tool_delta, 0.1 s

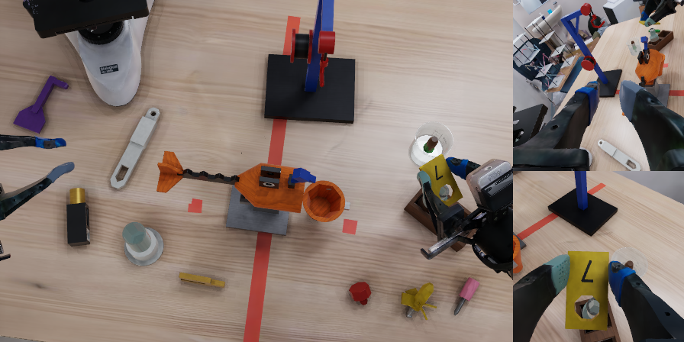R 221 783 260, -48 39 79, 85 -2 53, 33. L -196 635 227, 93 11 34, 25 45 -85, 17. Camera 910, 0 95 32, 100 0 0

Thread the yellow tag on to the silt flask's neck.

R490513501499502503467 L498510489514497467501
